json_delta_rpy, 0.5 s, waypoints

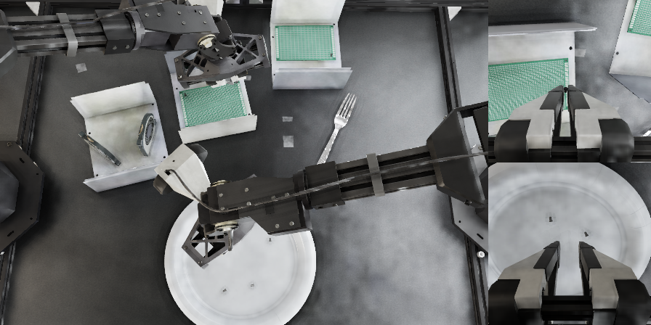R -56 28 54, 1 -2 -100, 72 -69 2, 19. L 218 25 60, 14 -19 -97, 17 -96 21, 3. Camera -161 11 788, 29 -1 -96, 0 -100 1

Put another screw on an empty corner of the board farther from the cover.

{"right": {"position": {"x": -4.2, "y": 20.6, "z": -13.0}, "rotation": {"roll": 0.7, "pitch": 0.0, "yaw": 0.7}, "grip": 0.30}, "left": {"position": {"x": 9.2, "y": -0.2, "z": -20.1}, "rotation": {"roll": -0.3, "pitch": -0.8, "yaw": 0.5}, "grip": 0.00}}
